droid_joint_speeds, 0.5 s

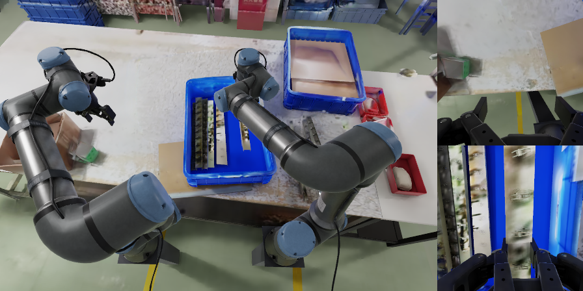R joints -60 -102 -93 -74 90 26, 556 -134 224, 0 0 -100, 7 -100 0, 28. L joints -54 -77 -100 -93 90 44, 398 430 346, 0 0 -100, -17 -99 0, 87. Camera -125 -50 1085, 50 2 -87, 2 -100 -1

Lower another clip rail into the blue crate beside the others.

[0.08, -0.12, 0.03, 0.09, 0.00, 0.08, 1.00, 0.00, 0.00, 0.00, 0.00, 0.00, 0.00, 0.00]
